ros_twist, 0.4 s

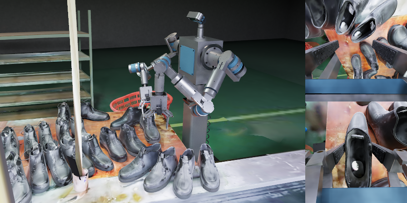R 379 49 137, 4 45 -89, 100 -9 -1, 65. L 457 402 232, -4 -17 -98, 96 -26 1, 91. Camera 956 1671 887, -33 -88 -34, -94 35 0

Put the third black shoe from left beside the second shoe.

right_twist: {linear: {x: 0.087, y: 0.170, z: -0.061}, angular: {x: 0.01, y: 0.00, z: 0.87}}
right_gripper: {position: 0.024}
left_twist: {linear: {x: 0.000, y: 0.000, z: 0.000}, angular: {x: 0.00, y: 0.00, z: 0.00}}
left_gripper: {position: 0.093}
